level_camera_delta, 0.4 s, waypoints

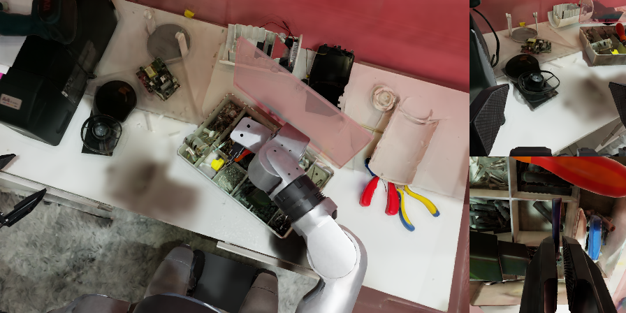R 72 693 162, -2 100 9, 58 -6 81, 5. L -352 597 119, 67 28 69, 72 -2 -69, 82. Camera 760, 0 97 25, 100 0 0

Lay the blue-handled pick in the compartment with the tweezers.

R513484473497447499495 L500500500
